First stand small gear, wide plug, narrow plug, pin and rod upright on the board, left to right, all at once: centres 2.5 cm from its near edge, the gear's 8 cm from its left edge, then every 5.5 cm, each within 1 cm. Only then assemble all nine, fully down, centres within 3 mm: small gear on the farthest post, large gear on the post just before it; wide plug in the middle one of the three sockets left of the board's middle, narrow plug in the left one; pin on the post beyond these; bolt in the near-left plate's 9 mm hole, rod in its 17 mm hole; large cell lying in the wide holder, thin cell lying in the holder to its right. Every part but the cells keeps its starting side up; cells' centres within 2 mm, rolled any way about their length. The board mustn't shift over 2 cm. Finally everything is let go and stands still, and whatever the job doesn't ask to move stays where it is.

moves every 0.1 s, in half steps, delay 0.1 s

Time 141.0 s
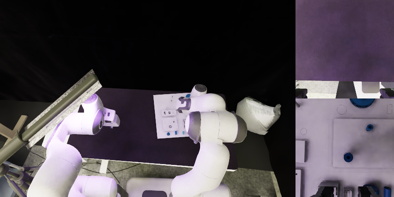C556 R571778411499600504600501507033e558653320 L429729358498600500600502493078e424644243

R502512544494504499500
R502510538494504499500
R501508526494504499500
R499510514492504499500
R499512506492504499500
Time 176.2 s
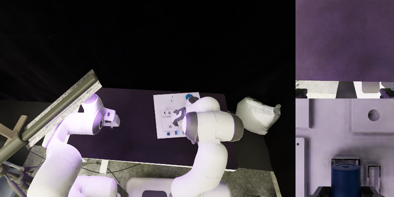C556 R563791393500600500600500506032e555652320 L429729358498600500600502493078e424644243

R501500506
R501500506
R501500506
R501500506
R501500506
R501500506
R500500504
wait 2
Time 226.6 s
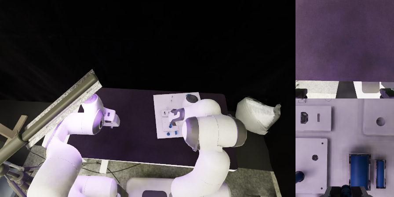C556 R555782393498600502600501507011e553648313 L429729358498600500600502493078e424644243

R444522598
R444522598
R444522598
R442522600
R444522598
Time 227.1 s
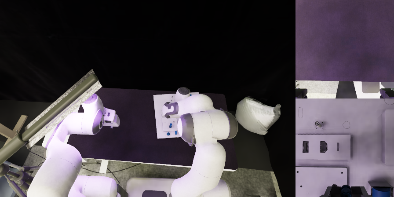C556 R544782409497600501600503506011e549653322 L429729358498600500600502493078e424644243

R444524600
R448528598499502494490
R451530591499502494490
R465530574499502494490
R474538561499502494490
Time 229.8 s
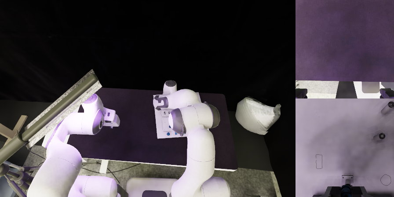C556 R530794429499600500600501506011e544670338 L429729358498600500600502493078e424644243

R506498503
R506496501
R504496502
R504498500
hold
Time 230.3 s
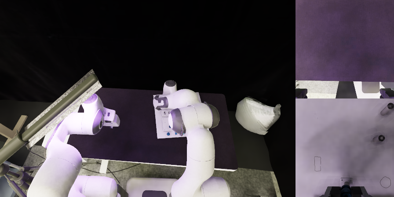C556 R530794430499600500600501505011e544670338 L429729358498600500600502493078e424644243

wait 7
R500500498
R500504498
R500506498
R500510498
R500510498
R500510500
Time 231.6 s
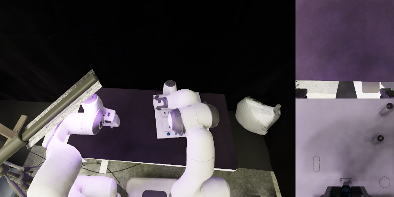C556 R530794430500600500600500505011e543671338 L429729358498600500600502493078e424644243

R500508500
R500506500
R500506502
R500506502
R500506502
R500506502
R500506502
R500506502
R500506502
R500504502
hold
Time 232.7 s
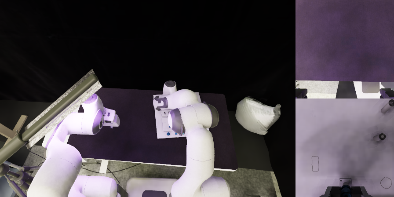C556 R530796429500600500600500505011e543671339 L429729358498600500600502493078e424644243

hold
hold
R500500502502500500514
R500500502502500500512
R500500500500500500512
hold
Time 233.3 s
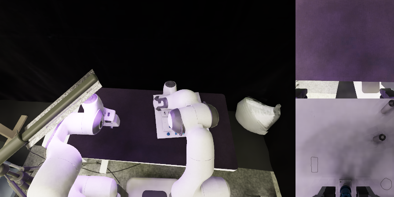C556 R531796430500600500600500505024e543671339 L429729358498600500600502493078e424644243

hold
hold
R498496500
R498496500
R498496500
R498496500
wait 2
R500482500
R500468498
R505444491
R508422479
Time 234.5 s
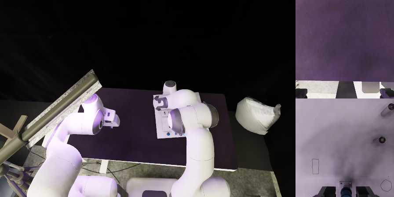C556 R530794431500600502600500505023e543670338 L429729358498600500600502493078e424644243

R521428448
R534440416
R540460397
R547476385
R551484382
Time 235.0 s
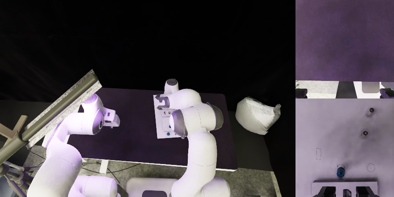C556 R534786423501600500600499504023e545662332 L429729358498600500600502493078e424644243

R549486387
R549488385
R549486385
R547486387
R547486387
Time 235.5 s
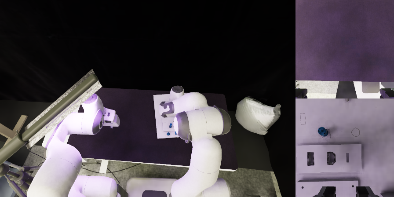C556 R542786407501600499600499503023e548655324 L429729358498600500600502493078e424644243

R547484385
R545486389
R545486387
R543488391
R540490397
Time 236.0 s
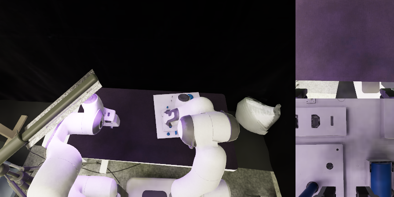C556 R548786393501600499600499504023e550650316 L429729358498600500600502493078e424644243

R530490421
R527494431
R522498441
R521502446
R519504450
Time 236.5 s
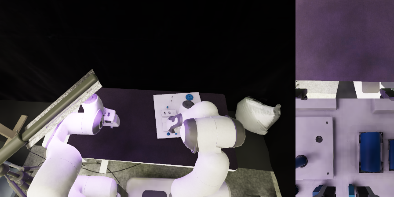C556 R553787381501600499600499504023e551646311 L429729358498600500600502493078e424644243

R518502456
R515504466
R511506473
R510510479
R508514481
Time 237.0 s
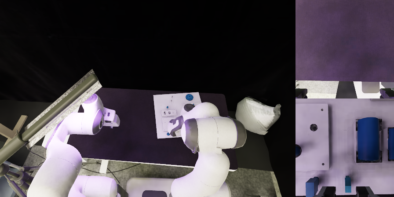C556 R554788378501600499600499504023e552646310 L429729358498600500600502493078e424644243

R508514483
R509512485
R509510487
R509510487
R509508487
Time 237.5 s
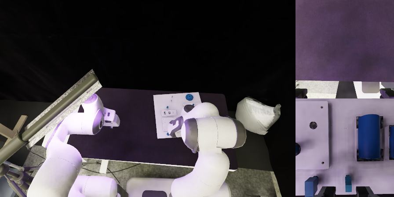C556 R554789377501600500600499504023e552646311 L429729358498600500600502493078e424644243

R509508487
R509508487
R509508487
R509508487
R509508489
R505506491
R500502496
hold
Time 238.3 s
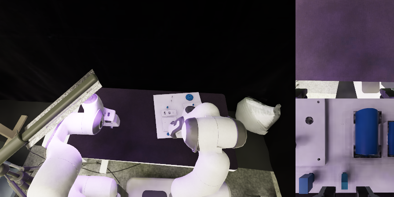C556 R556790376500600500600500505023e552647311 L429729358498600500600502493078e424644243

R496498500
R496498500
R496498500
R496498500
R496498500
R496498500
R496498500
R496498500
hold
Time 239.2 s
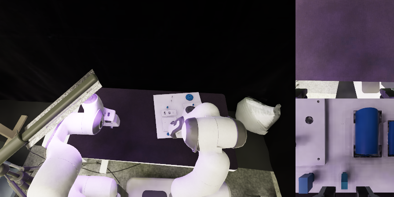C556 R556790376500600500600500505023e552647311 L429729358498600500600502493078e424644243

hold
hold
R500508500
R500516500
R500524500
R500530500
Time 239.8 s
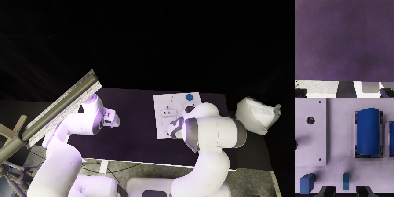C556 R555791376500600501600500505023e552647312 L429729358498600500600502493078e424644243

R502532500
R502532502
R502530504
R502524504
R503522506
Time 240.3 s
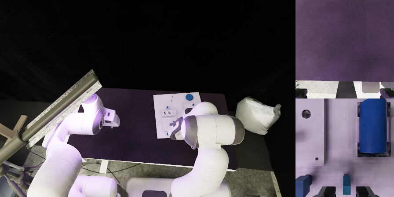C556 R555794375500600501600500505023e553649315 L429729358498600500600502493078e424644243

R503520508
R503516510
R503514510
R503510510
R503510512
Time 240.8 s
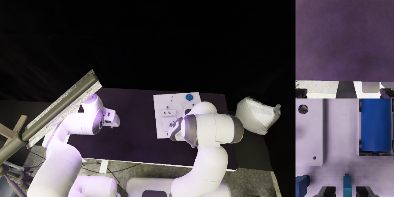C556 R555796375500600501600500505023e553650316 L429729358498600500600502493078e424644243

R503508512
R503508512
R503508512
R503508510
R503508510
R503508510
R503508508
R503508508
R503506506
R503506506
R503506506
R503506506
R503506506
R503506506
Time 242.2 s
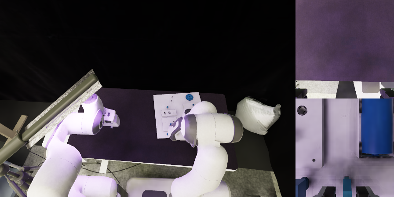C556 R555797375500600501600500505023e553650317 L429729358498600500600502493078e424644243

R503504506
R502502504
hold
hold
hold
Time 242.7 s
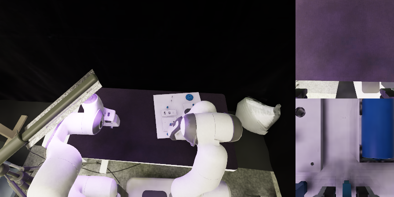C556 R555797376500600500600500505023e553651318 L429729358498600500600502493078e424644243

hold
R502498498500502500477
R500498498500502500477
R500498498500500500491
R500498498500500500492
R500498498500500500492
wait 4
R498488498
R498476498
R498458498
R498440498
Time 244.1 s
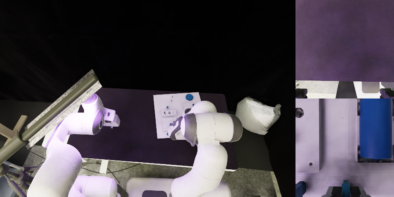C556 R556797377500600501600500505008e553650317 L429729358498600500600502493078e424644243

R497444494
R497456488
R496470484
R496482480
R496488480
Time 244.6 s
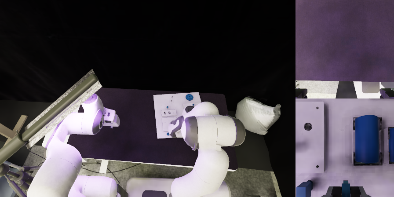C556 R556791378500600502600500505008e553648313 L429729358498600500600502493078e424644243

R496488482
R496488482
R497488486
R497488488
R497490488
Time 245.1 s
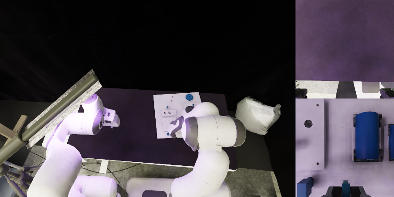C556 R556791377500600501600500505008e552647312 L429729358498600500600502493078e424644243

R497490488
R497490488
R497490490
R497490490
R497490490
R497490490
R497490490
R497490492
R497492494
R498496496
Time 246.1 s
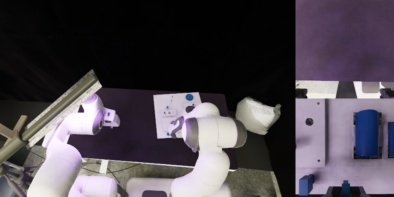C556 R556790376500600501600500505008e552647311 L429729358498600500600502493078e424644243

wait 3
R500504502
R500504502
R500504502
R500504502
R500504502
R500504502
R500504502
R498486504
R496470504
R482446524
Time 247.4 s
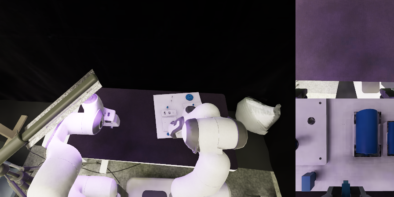C556 R555789376500600500600500505008e552646310 L429729358498600500600502493078e424644243

R470426543
R454432565
R442448578
R434468583
R448486564
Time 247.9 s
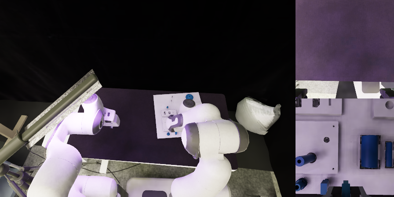C556 R549779385500600501600500507008e551644306 L429729358498600500600502493078e424644243

R448500567
R449508573
R442512586
R453512571
R449514575
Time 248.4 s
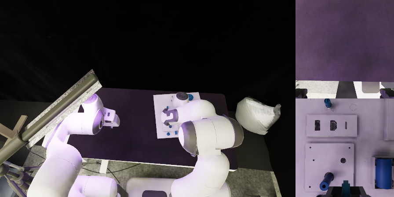C556 R540777396499600501600501506008e548646311 L429729358498600500600502493078e424644243

R448514580
R441512588
R453510573
R451524575
R453538575
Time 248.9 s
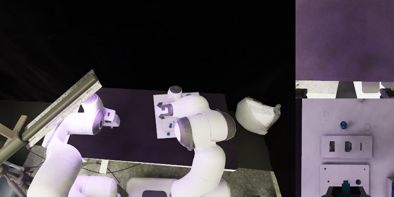C556 R532777406498600501600502506008e546650317 L429729358498600500600502493078e424644243

R452546579
R460542566
R471550551
R484552538
R489552529
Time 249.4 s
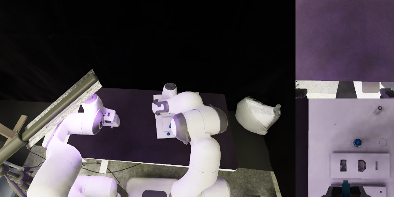C556 R526784415497600500600503506008e544657326 L429729358498600500600502493078e424644243

R491548527
R490542525
R492532525504500496492
R492528523506500495492
R494526521506500495492
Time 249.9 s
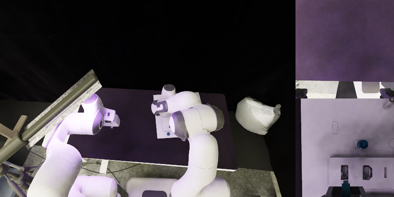C556 R525790415498600498600503506008e544661330 L429729358498600500600502493078e424644243

R494528521508500495492
R494530521508500495492
R494530521508500495492
R494524521506500495492
R496518520506500495492
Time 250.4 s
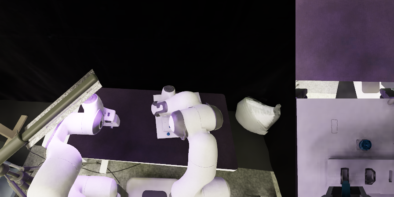C556 R525793415497600498600503506008e543663332 L429729358498600500600502493078e424644243

R496514520508500495492
R496510519508500495492
R496510519508500495492
R496510519508500495492
R496510519506500495492
R496510517506500495492
R496510517506500495492
R496510517506500495492
R496510517506500495492
R496510517506500495492
R496510517506502495492
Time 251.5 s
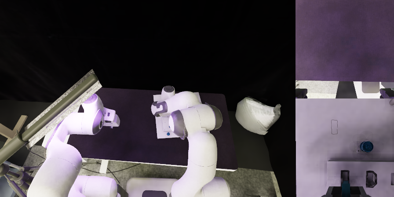C556 R525793416498600499600502506008e543664333 L429729358498600500600502493078e424644243

R497510512504502496492
R501506508
R503502506
R504500504
R504500504
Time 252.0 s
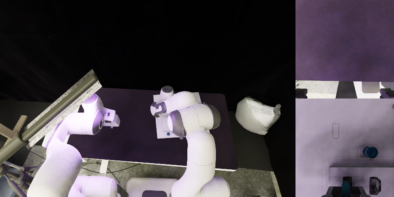C556 R524795418499600500600501506008e542665334 L429729358498600500600502493078e424644243

R502500502
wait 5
R502502502
R502504502
hold
hold
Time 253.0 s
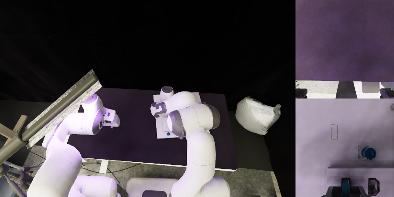C556 R525795418500600500600500505008e542665334 L429729358498600500600502493078e424644243

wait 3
R500502500
R500506498
R500508498
R500510498
R500514498
R500516500
R500518500
R500518500
R500514500
R500506500
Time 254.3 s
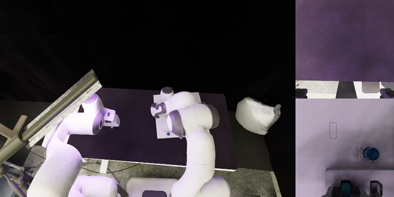C556 R525797418500600500600500505008e542666335 L429729358498600500600502493078e424644243

hold
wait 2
R500500500500500500514
R500500500500500500508
R500500500500500500508
hold
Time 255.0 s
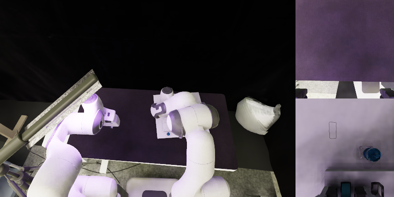C556 R525797418500600500600500505017e542667335 L429729358498600500600502493078e424644243

hold
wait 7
R500484500
R500470500
R502442496
R503416488
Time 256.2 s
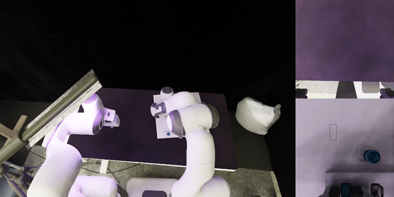C556 R524797419500600501600500505014e542666334 L429729358498600500600502493078e424644243

R514410456
R525414425
R533430404
R541450385494500501500
R546466377
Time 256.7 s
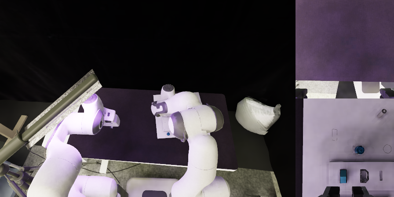C556 R527786414501600502600499505014e543658327 L429729358498600500600502493078e424644243

R546474377
R546480377
R546480377
R542480381
R544482381500498502516
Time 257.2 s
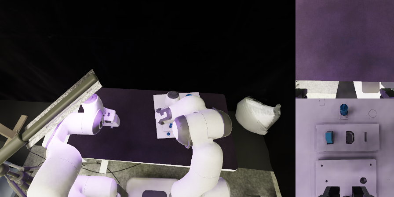C556 R533785399501600501600499504014e545652319 L429729358498600500600502493078e424644243

R543484385500498502516
R539486392500498504509
R532486414
R527492427
R522498438
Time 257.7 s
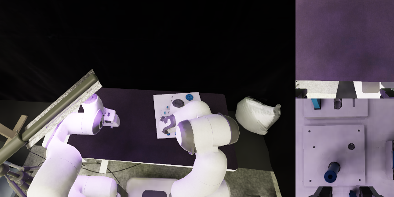C556 R539785384501600500600499504030e547647311 L429729358498600500600502493078e424644243

R520504444
R519506448
R517504454
R514504462
R511506471
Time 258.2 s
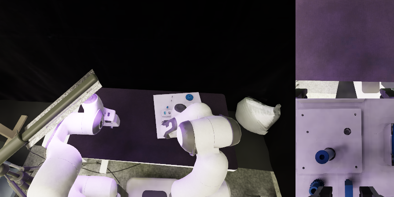C556 R541788378501600501600499504030e548646310 L429729358498600500600502493078e424644243

R510510477
R510514479
R510514481
R508512483
R508508483
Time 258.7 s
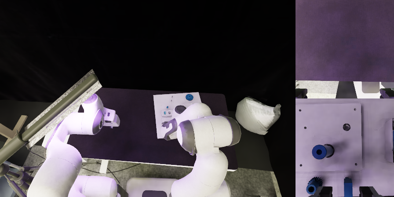C556 R541789377500600501600500504030e548646311 L429729358498600500600502493078e424644243

R508504483
R509502485
R509502485
R509502485
R509502485
R509502485
R507502485
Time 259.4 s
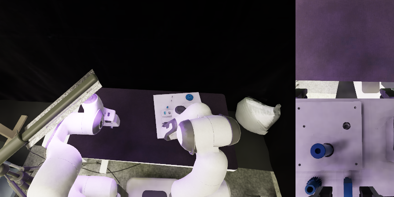C556 R541790377500600501600500504030e548647311 L429729358498600500600502493078e424644243

R505500487
R501498492
R498496496
R498496496
R498496496
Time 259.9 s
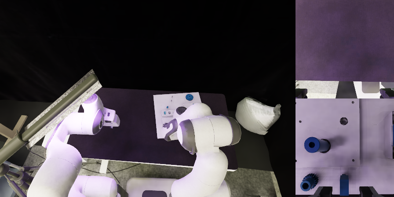C556 R542790376500600501600500505030e548647311 L429729358498600500600502493078e424644243

R498496496
R498496496
R498496496
R498496498
R496496498
R496496498
R498496498
R498496498
R498494498
R498504498
R498512498
R498518498
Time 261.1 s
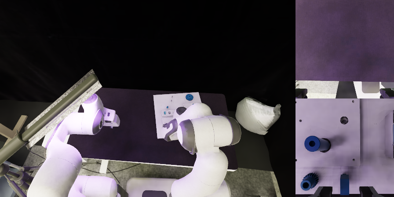C556 R542791375499600501600501505030e548647312 L429729358498600500600502493078e424644243

R498524500
R498528500
R498530502
R498530504
R498524504
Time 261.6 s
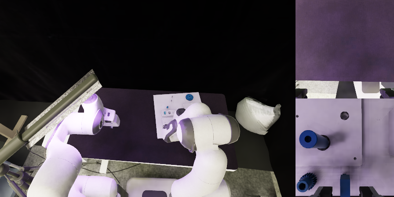C556 R542793374499600501600501505030e548648314 L429729358498600500600502493078e424644243

R499520506
R499518508
R499514510
R499512510
R499510510
